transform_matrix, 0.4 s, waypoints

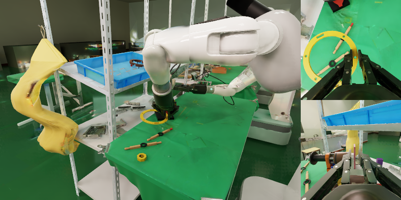R 455 -67 209, 77 63 10, 64 -77 0, 17. L 315 300 185, 17 -61 -78, -98 -21 -5, 14. Camera 2 988 551, 47 -81 -35, -86 -51 0
right matrix: -0.082 0.636 0.767 0.455 -0.066 -0.771 0.633 -0.067 0.994 0.001 0.105 0.209; gripper: 0.017
left matrix: 0.128 -0.977 0.171 0.315 -0.768 -0.207 -0.606 0.300 0.628 -0.054 -0.777 0.185; gripper: 0.014

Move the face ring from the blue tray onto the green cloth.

right matrix: -0.082 0.636 0.767 0.455 -0.065 -0.772 0.632 -0.066 0.995 0.002 0.105 0.209
left matrix: 0.048 -0.998 0.038 0.234 -0.804 -0.062 -0.591 0.340 0.593 -0.002 -0.806 0.070; gripper: 0.000
